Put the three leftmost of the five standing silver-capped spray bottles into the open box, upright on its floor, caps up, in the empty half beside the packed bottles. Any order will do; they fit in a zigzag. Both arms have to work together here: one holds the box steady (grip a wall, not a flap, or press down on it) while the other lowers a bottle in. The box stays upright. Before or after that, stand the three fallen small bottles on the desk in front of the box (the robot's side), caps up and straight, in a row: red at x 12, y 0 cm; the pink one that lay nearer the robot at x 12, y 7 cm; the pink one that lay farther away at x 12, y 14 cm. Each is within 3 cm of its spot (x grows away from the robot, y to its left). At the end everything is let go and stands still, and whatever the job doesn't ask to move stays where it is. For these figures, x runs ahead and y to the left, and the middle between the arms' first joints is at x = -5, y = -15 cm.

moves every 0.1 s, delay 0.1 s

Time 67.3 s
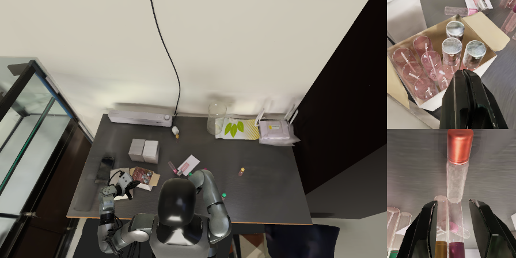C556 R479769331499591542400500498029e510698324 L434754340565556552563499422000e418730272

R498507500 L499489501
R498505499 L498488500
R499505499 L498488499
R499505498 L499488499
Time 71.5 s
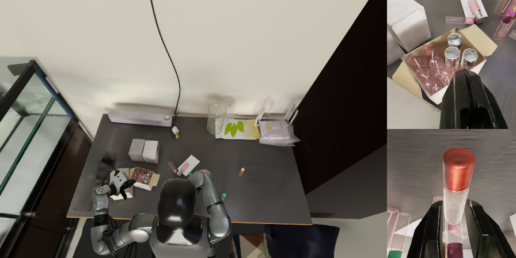C556 R479767331499590543400501497018e510696324 L431745338565555552562500422000e415724271

R498482499
R498487499
R498492499
R499496500
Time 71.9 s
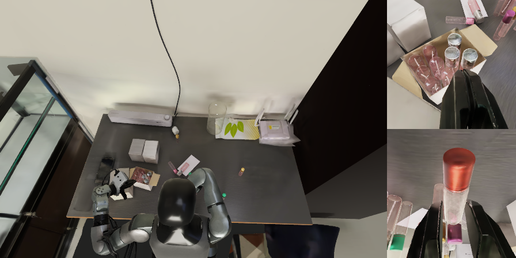C556 R479763330499591542400501497018e511693324 L431745338565555552562500422000e415724271

R499497501
R499497501
R499497501
R499498501
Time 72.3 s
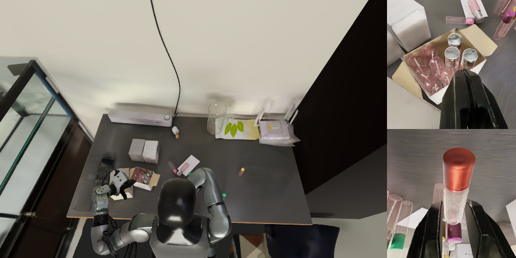C556 R479762330499591542400500497018e511693324 L431745338565555552562500422000e415724271

hold
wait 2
R498501498499501501490e501502500
R495506492494502504490e503507501
R489511482487505508490e507514502
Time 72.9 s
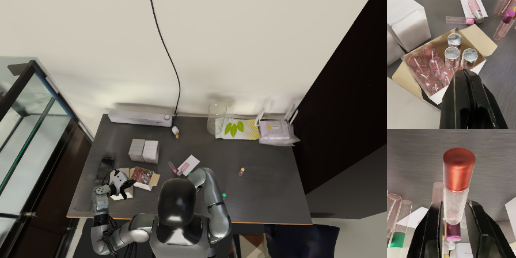C556 R478762330498591541400499498018e512695325 L431745338565555552562500422000e415724271

R482516473480507513490e511522503
R475516465474510517490e513529502
R469513462470512521490e516533500
R463507460467516524490e518538497
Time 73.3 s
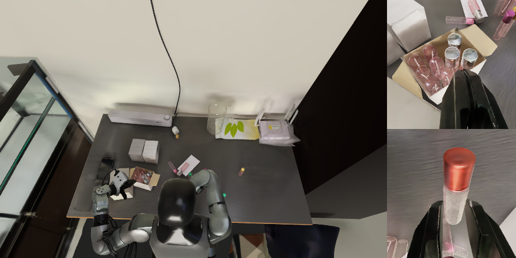C556 R472768319485598514402483513018e517703325 L431745338565555552562500422000e415724271

R459500463465520527490e519541493
R457493469464524529490e521542488
R458487480464527530490e521541483
R462483491464530529490e521540479
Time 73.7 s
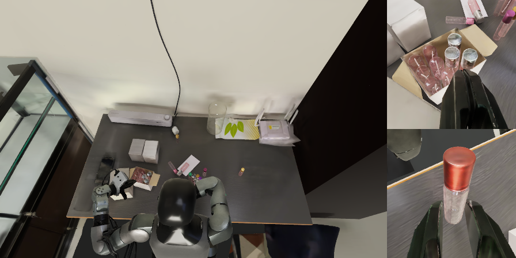C556 R460769309458589486417468546018e523716322 L431745338565555552562500422000e415724271

R468481504466533528490e521538475
R475482514468535526490e519534472
R484486522472536524490e517530470
R492490526475534520490e515525470
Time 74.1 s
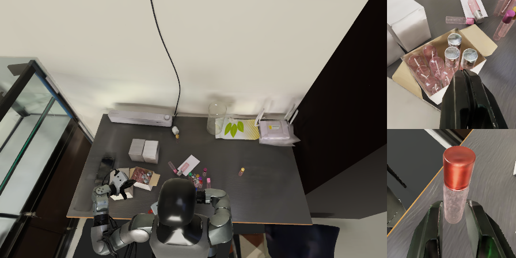C556 R452766312423561482462478590018e532730311 L431745338565555552562500422000e415724271

R499494526479531517490e512520472
R503497524483527514490e509515476
R505499519487521510490e507511481
R502497510491513507490e503507488
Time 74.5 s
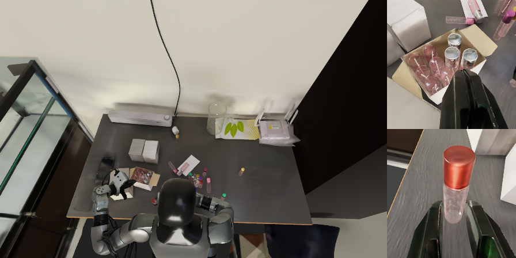C556 R454767321411546500498496600018e536737303 L431745338565555552562500422000e415724271

R498495503496505505490e501504494
R496494498498501504490
R496495495499500503490
R495495494499499503490
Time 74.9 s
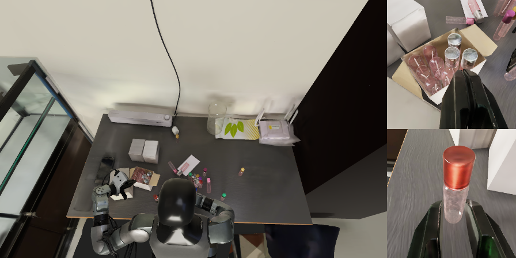C556 R455767324411545504504499600018e536738301 L431745338565555552562500422000e415724271

R495495493499499503490
R495494494499499503490
R496495494
R496496496
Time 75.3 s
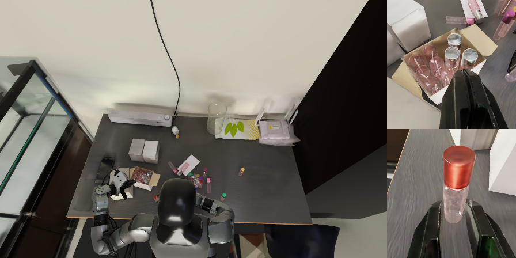C556 R454767323410543503503499600018e536738301 L431745338565555552562500422000e415724271

R498498497
R499499498
hold
hold
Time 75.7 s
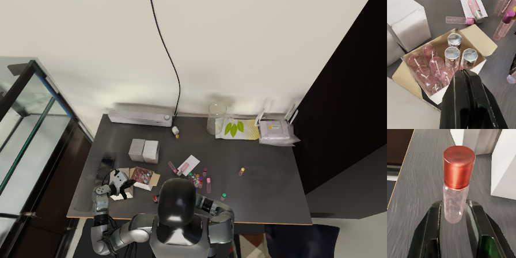C556 R454766322409542503503500600018e536738300 L431745338565555552562500422000e415724271

hold
R500503500
R500504500
R500505501
R501506501
R500506501
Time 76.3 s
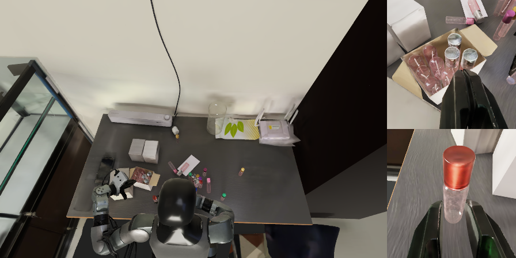C556 R454767322409542503503500600018e536738300 L431745338565555552562500422000e415724271

R500506500
R500506501
R501506500
R501506500
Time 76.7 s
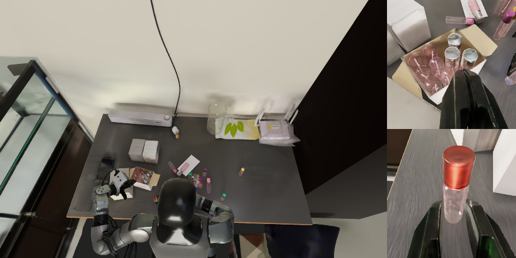C556 R454768322409542503504500600018e536739300 L431745338565555552562500422000e415724271

R501507500
R500507501
R500505500
R500503500
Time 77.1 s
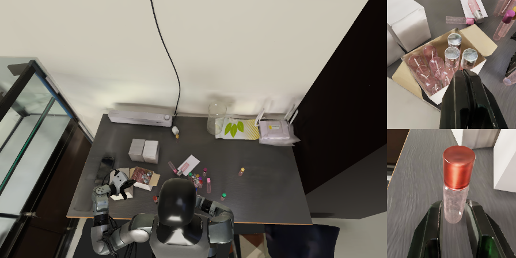C556 R454770322409542503504500600018e535739300 L431745338565555552562500422000e415724271

hold
hold
hold
hold
hold
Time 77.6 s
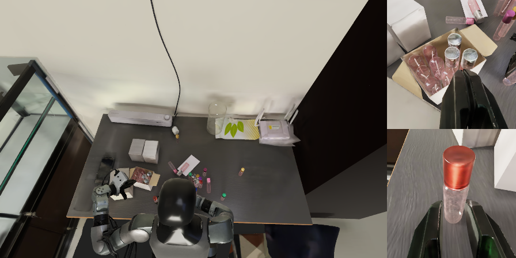C556 R454770322409542503503500600018e535739300 L431745338565555552562500422000e415724271

hold
R500501500500500499520
R501501500500500499520
R501500500500500499515
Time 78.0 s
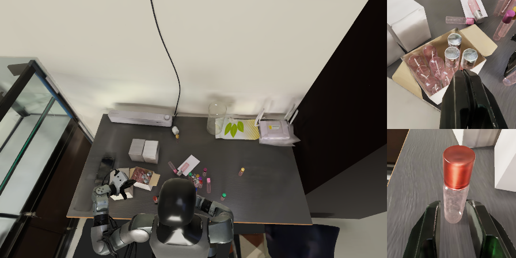C556 R454770322409542503503500600029e535739300 L431745338565555552562500422000e415724271

hold
hold
hold
hold
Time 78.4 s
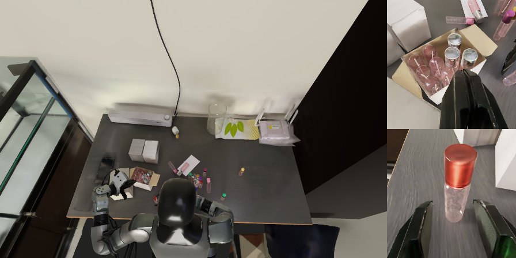C556 R454770322410543503503500600037e535739300 L431745338565555552562500422000e415724271

R500494501
R500488500
R500483500
R500482501
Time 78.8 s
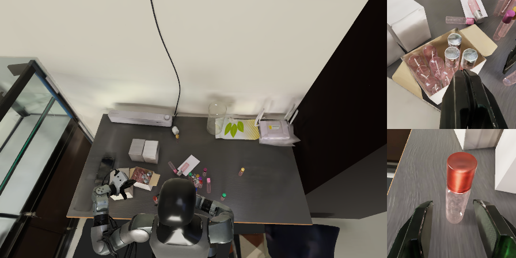C556 R454768322410543502502499600037e536738300 L431745338565555552562500422000e415724271

R499481502
R500482502
R500486502
R500487501
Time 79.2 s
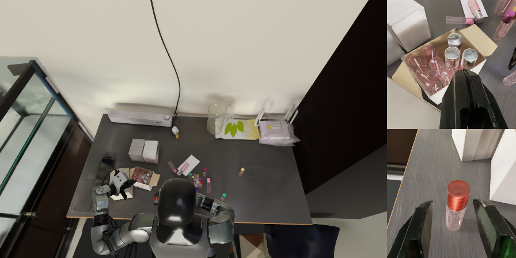C556 R454762322410543502502499600037e537737302 L431745338565555552562500422000e415724271

R500485502
R500482502499501501500
R501482502
R500482502
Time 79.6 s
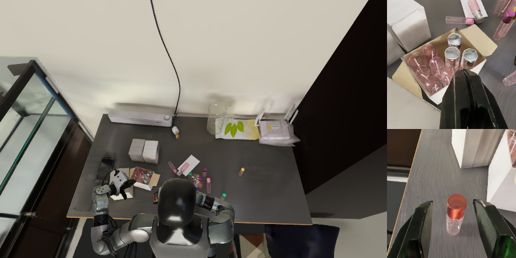C556 R454757322410543502502500600037e537736303 L431745338565555552562500422000e415724271

R501482502
R500486502
R500485501
R500485502
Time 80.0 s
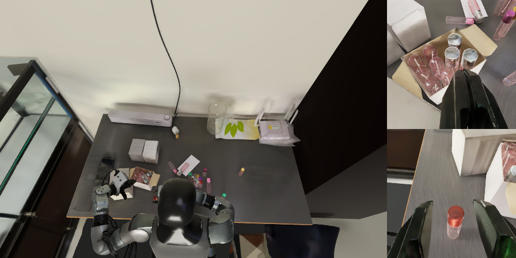C556 R454752322410543502502500600037e537735305 L431745338565555552562500422000e415724271

R500481502500501502500
R499481502
R499481502
R500481502
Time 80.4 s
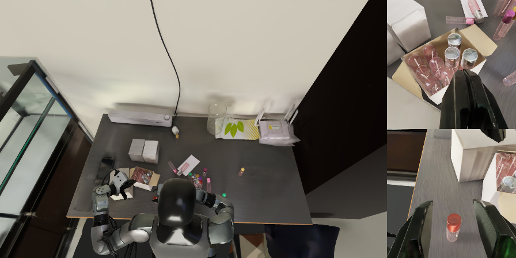C556 R454746322409542502502499600037e536734306 L431745338565555552562500422000e415724271

R500486502
R500486501
R500485502
R500482502
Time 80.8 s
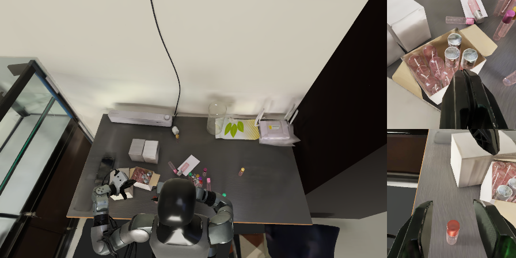C556 R454741322409542502502499600037e535733308 L431745338565555552562500422000e415724271

R500481502
R500481502
R500482502
R501488502
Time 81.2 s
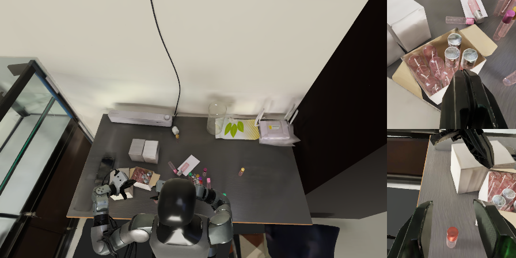C556 R454735322409542502502499600037e532732310 L431745338565555552562500422000e415724271

R501494502
R501498503
R500499503
R499498502
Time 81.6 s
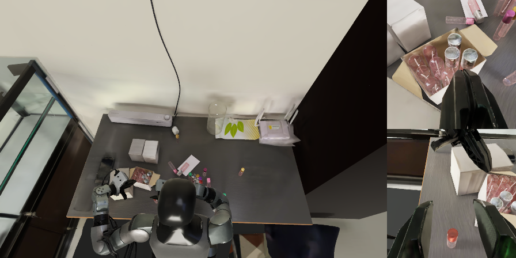C556 R454734322409542502502500600037e532731311 L431745338565555552562500422000e415724271

R500499502
hold
hold
hold
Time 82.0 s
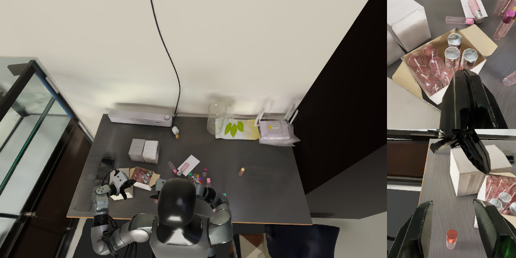C556 R454733322409542503503500600037e532731311 L431745338565555552562500422000e415724271

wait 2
R500500502501501500500e500500500
R501500505504500500500e503498501
R504499511509500499500e507495503
R506499515515499499500e512492505
R509498518520497498500e517489506
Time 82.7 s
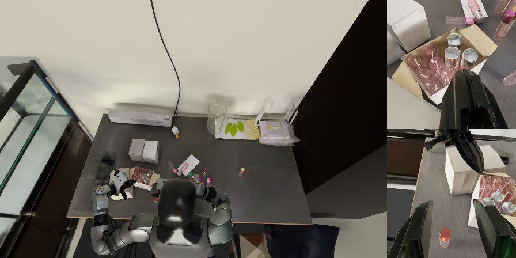C556 R455733326410542507504492600037e534729312 L431745338565555552562500422000e415724271

R511497518526494497500e520487506
R513497517530491495500e522484506
R516499513534487492500e524481505
R521502510536484487500e526478504
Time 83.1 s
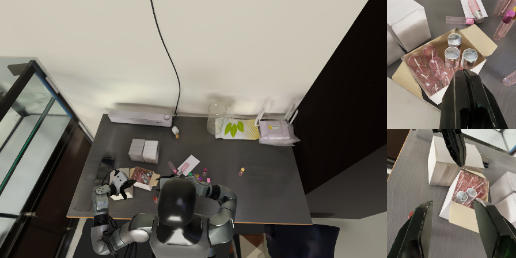C556 R461733332412546513493461592037e542724314 L431745338565555552562500422000e415724271

R526508507537480482500e526476502
R532514505537478477500e526474499
R540521504536476471500e526473497
R548527504534476466500e525472494
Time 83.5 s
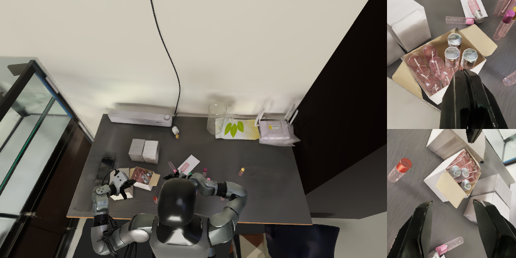C556 R472738335423562516459433562037e551715314 L431745338565555552562500422000e415724271

R556529505532477462500e523472492
R563529508529479459500e521473490
R569526510525481457500e518475488
R571521512521484458500e516477487
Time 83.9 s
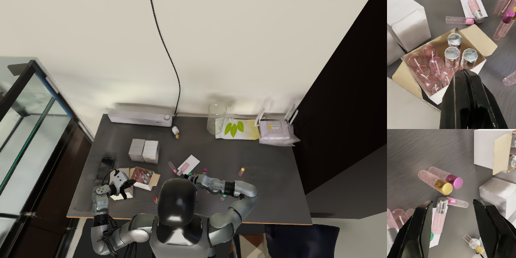C556 R493748337454585525418449525037e559705311 L431745338565555552562500422000e415724271

R571515512518487460500e514480487
R566509512515490464500e511483487
R557504510512493469500e509486489
R544501508509495476500e506489492
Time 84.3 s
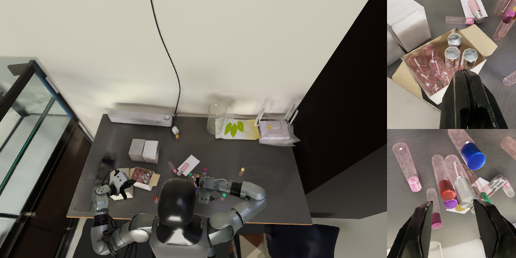C556 R514752340486592536402482507037e563699307 L431745338565555552562500422000e415724271

R529500505506497484500e503493495
R515500503503499492500e502497497
R507500502502500496500
R504499502
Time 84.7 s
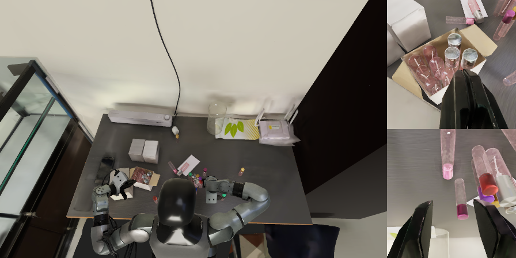C556 R523752341500591541400499502037e564696305 L431745338565555552562500422000e415724271

R503499502
R503500502
R503500502
R502500502
